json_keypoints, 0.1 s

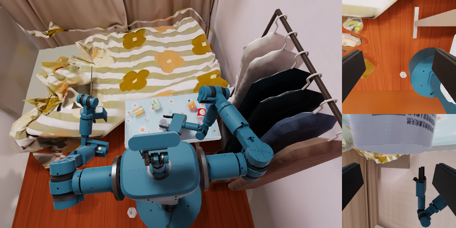R 434 -20 96, 41 87 -27, -91 42 0, 72. L 474 410 130, 4 -1 -100, 0 -100 1, 72. Camera -165 -43 1324, 47 -3 -88, -10 -99 -2
{"right": {"points": [385.1, -124.9, 129.4, 475.8, -39.9, 96.6, 392.5, -0.9, 96.3]}, "left": {"points": [469.9, 411.2, 249.4, 474.2, 364.1, 129.9, 474.1, 456.1, 129.1]}}

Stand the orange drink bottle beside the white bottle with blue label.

{"right": {"points": [391.7, -139.5, 177.6, 481.9, -59.1, 133.8, 398.8, -19.7, 131.7]}, "left": {"points": [469.9, 411.2, 249.3, 474.2, 364.2, 129.8, 474.1, 456.2, 129.0]}}
